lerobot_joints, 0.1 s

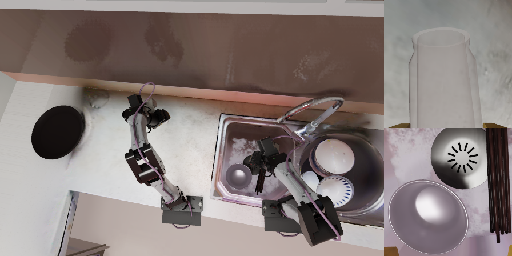R joints 23 73 34 -38 -4 43, 198 -132 233, 16 15 -98, -32 -93 -20, 57. L joints 24 110 85 -57 24 -4, 382 328 299, 28 -32 -91, 39 -82 41, 37. Camera 2 -2 1373, 30 17 -94, 6 -99 -16
{"right_j1.pos": 23.3, "right_j2.pos": 73.5, "right_j3.pos": 33.7, "right_j4.pos": -38.1, "right_j5.pos": -4.4, "right_j6.pos": 43.1, "right_grip.pos": 61, "left_j1.pos": 24.2, "left_j2.pos": 110.2, "left_j3.pos": 85.1, "left_j4.pos": -57.3, "left_j5.pos": 23.8, "left_j6.pos": -4.3, "left_grip.pos": 39}

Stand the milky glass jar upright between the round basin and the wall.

{"right_j1.pos": 24.4, "right_j2.pos": 67.5, "right_j3.pos": 32.4, "right_j4.pos": -35.7, "right_j5.pos": -8.7, "right_j6.pos": 50.2, "right_grip.pos": 65, "left_j1.pos": 22.0, "left_j2.pos": 108.5, "left_j3.pos": 79.5, "left_j4.pos": -60.1, "left_j5.pos": 34.1, "left_j6.pos": 7.8, "left_grip.pos": 32}
